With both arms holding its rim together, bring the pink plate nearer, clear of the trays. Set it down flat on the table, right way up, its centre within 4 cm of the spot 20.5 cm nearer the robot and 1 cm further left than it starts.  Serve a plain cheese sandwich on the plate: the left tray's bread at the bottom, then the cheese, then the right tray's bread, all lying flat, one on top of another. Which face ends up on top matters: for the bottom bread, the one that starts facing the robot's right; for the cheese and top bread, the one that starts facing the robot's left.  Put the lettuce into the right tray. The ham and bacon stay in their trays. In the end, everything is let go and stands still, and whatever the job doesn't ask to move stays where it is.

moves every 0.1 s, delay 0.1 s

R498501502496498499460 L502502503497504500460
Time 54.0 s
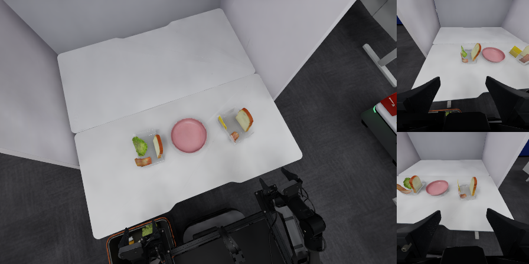C572 R576715272465551579591500541100 L441714222477551583596499528100

R495503505493497497460 L504503506494507499460
R491505509487495495460 L508506511489512499460
R488505512483493494468 L510506514486515499468
R485506515481491493481 L511505517485517500481
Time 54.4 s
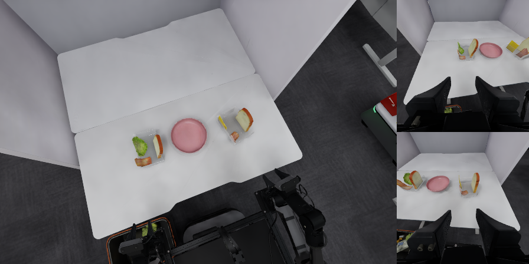C572 R574717274464562570589502545041 L443717225486560579598499518040

R484507516481491492494 L511504518485517501494
R481508518481490492500 L511504520485517502500
R479508519481490492500 L511504522485516502500
R477509522481490492500 L512504524486516503500
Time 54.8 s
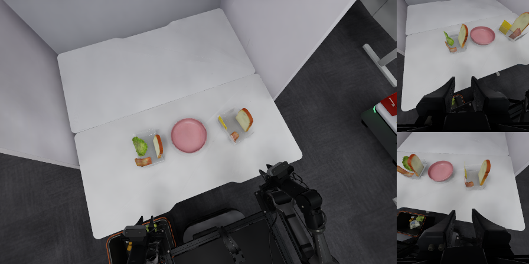C572 R568720278462580546583507556035 L448720230501575566600502497035

R478508528483492492500 L513505525486516503500
R475509532485491493500 L515505525487517503500
R472510533486490495500 L517505526488516502500
R476508527489492497500 L514504521491512501500
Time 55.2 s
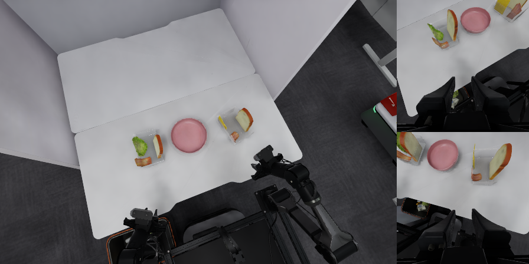C572 R561724287468591525579511561035 L451723236507586550598503480035

R475508527492492498500 L513504521493511502500
R473510529492491498500 L514504522493511503500
R470511532492490499500 L515505525492512503500
R478507523495493500500 L510503518496509502500
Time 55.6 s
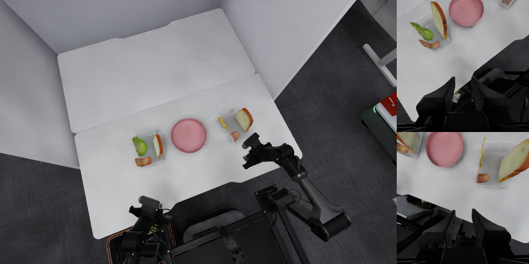C572 R553729296470595510574516566035 L455726242511591539595502468035

R478507523497494501500 L510504520496509503500
R475509526497493501500 L513506523495511503500
R471511531497492501500 L516508528494513504500
R478508523498494501500 L511505521497510503500
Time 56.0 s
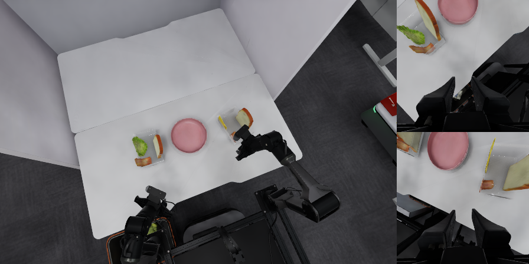C572 R546732304470595502569520570035 L459728248512594531591502458035

R478508523499494502500 L513506524498510503500
R475509526500493503500 L516509528497511504500
R471511531500492503500 L519510534497514505500
R478508523500494503500 L514507525498510503500
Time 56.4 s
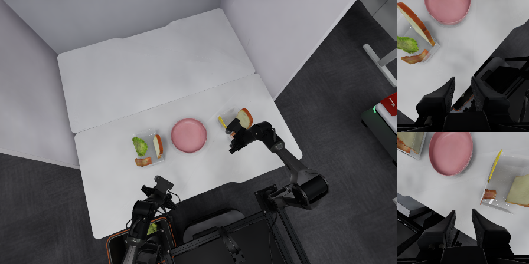C572 R540735311469595499565522573035 L462732255512596524586502449035

R478508523501495503500 L515508526499511503500
R475509526501494503500 L518510530499512503500
R470511531502493504500 L522513537499514504500
R478507523502495503500 L516509528500511503500
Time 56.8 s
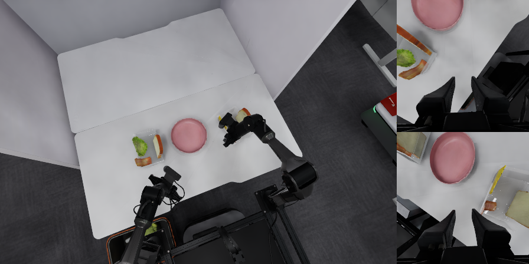C572 R533739319467594496560524577035 L467735263511598519579503439035

R478508522503495504500 L516510528501511503500
R475508526503494504500 L518511531502511503500
R471511531504493505500 L522513537502513503500
R478508523503495504500 L517509528502510502500
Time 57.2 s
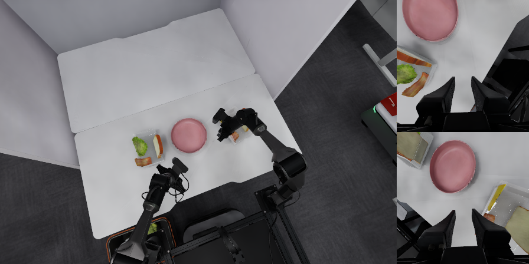C572 R524744328464593496553525581035 L473740274510598517570505429035

R478507522503495505500 L517510528503510502500
R475508526504494505500 L519511531503511502500
R470510531505493506500 L523513537504513502500
R478508522504495505500 L517509527503510501500
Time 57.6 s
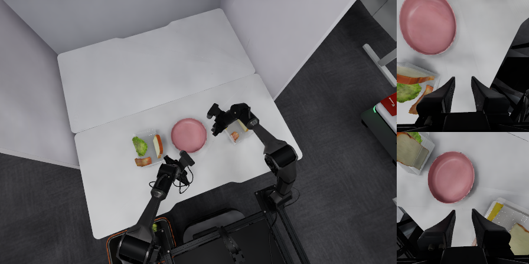C572 R518747335461592496549524584035 L478744282510598517563507422035

R478508521505495505500 L517510527504509501500
R475508525506494506500 L520511531505510502500
R470510531507494507500 L524514537505512502500
R477507522506495505500 L518510527504509501500
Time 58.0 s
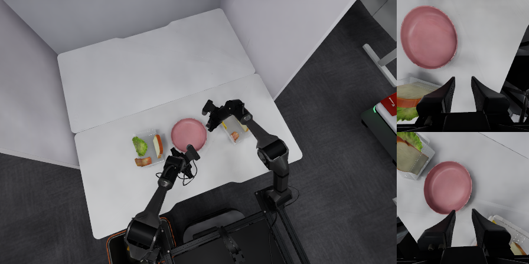C572 R510752344455590498542523588035 L484749292510598519553511416035

R478508519505495505500 L516511524504509501500
R478509518505495505500 L515512523504509502500
R477510519505495505500 L516514525504509502500
R480509516505496504500 L515513522504508502500
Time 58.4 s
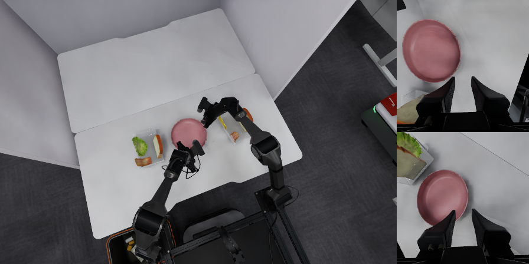C572 R504756350452588499536521591035 L488754300510597520545514412035

R484506512504496504500 L512509517503506501500
R487505508504497503500 L509508513503505501500
R488504506503497503500 L507508510502505501500
R489504505502497502500 L507508508502504501500
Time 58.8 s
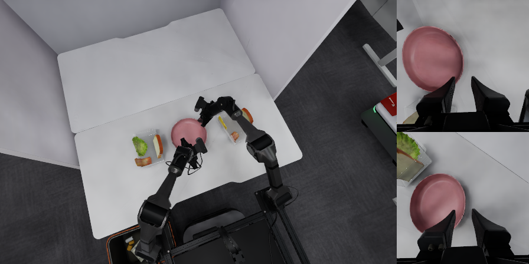C572 R500759353450587500533519592035 L490757303510597521541515410035

R490504504502497502500 L506507507501504501500
R491504503502498502500 L506506507501504501500
R492504501501497502500 L506506507501504501500
R491504502501498502500 L506507506501503501500
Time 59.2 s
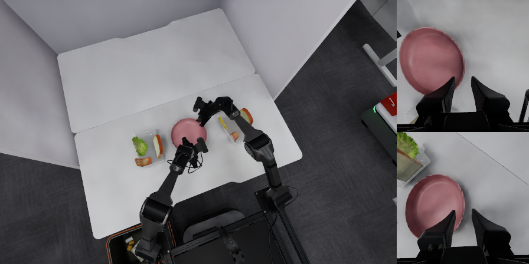C572 R498762354449586500531519593035 L491760305510597521538516409035

R493501503502498502500 L505504504
R495499501 L504502504
R496497501 L504499504
R496497501 L504499503
